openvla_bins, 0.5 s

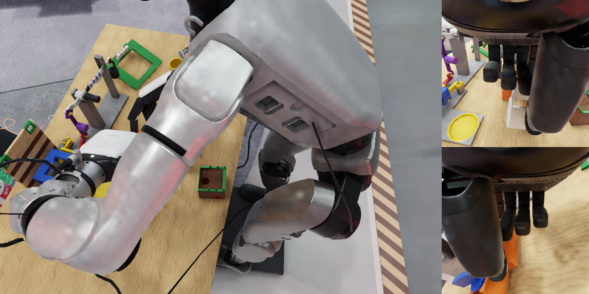R -150 -23 782, 4 99 13, -100 4 -2, 85, tips 9 62 196, -10 204 194, -14 79 131, -32 79 122, -51 87 115. L -160 60 682, 49 56 66, -30 83 -48, 63, tips -50 -72 187, -71 -191 183, -50 -79 119, -66 -78 108, -83 -83 96. Camera 879, 0 -49 -87

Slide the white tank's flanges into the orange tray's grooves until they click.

128 128 128 128 128 128 90 128 128 128 128 128 128 128 128 128 128 128 128 128 128 128 128 128 128 128 127 127 38 128 128 128 128 128 128 128 128 128 128 128 128 128 128 128
